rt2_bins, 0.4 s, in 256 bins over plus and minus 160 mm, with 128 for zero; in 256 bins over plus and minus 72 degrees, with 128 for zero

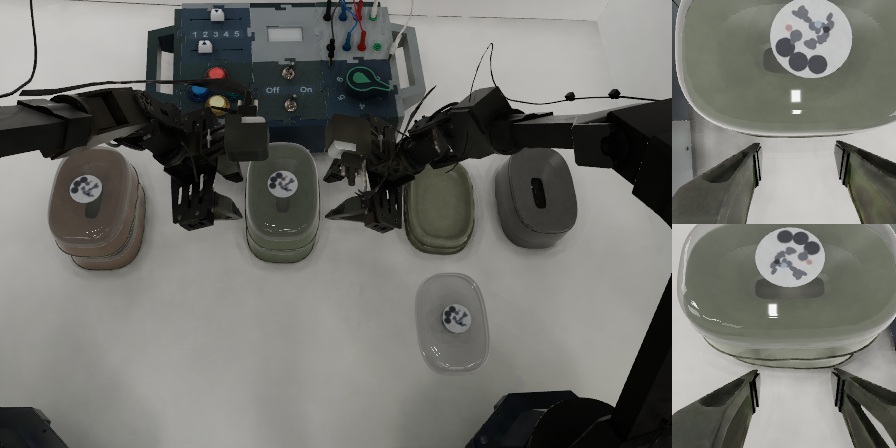R 347 -74 58, -1 64 -77, 100 0 -1, 47. L 347 59 61, -2 -46 -89, -100 0 2, 48. Camera 4 -2 767, 39 -9 -92, -4 -100 8

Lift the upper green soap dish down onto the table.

0 127 128 127 128 128 128 76 128 128 127 128 128 128 70
